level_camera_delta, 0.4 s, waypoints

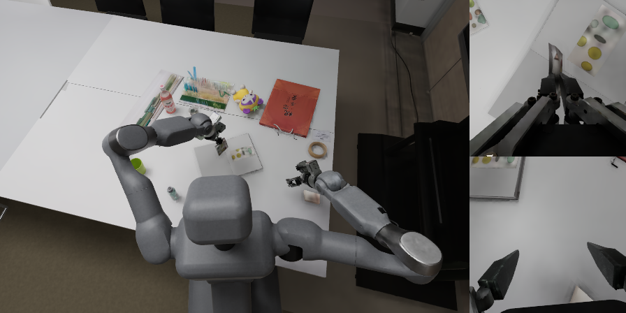R 271 1162 499, -25 85 47, 88 0 48, 87. L -100 1159 695, 21 94 26, 77 0 -64, 8. Camera 1278, -2 88 47, 100 2 0

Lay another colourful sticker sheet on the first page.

R500500500500500500501 L628504411500548499492
